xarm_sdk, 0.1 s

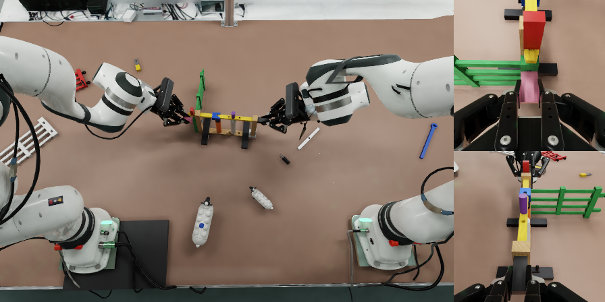R 367 -115 147, 8 77 -64, 100 -9 1, 19. L 401 187 98, -11 -68 -73, -99 11 4, 24. Camera -85 30 1055, 34 0 -94, -1 -100 0
right.set_servo_cartesian([366.5, -115.0, 146.5, 179.3, -50.5, 85.3])
right.set_gripper_position(178)
left.set_servo_cartesian([401.1, 186.7, 98.4, 177.1, -43.4, -94.6])
left.set_gripper_position(230)

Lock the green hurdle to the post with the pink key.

right.set_servo_cartesian([366.5, -115.0, 146.5, 179.3, -50.5, 85.4])
right.set_gripper_position(1)
left.set_servo_cartesian([397.1, 184.7, 100.3, 179.9, -42.8, -98.5])
left.set_gripper_position(36)
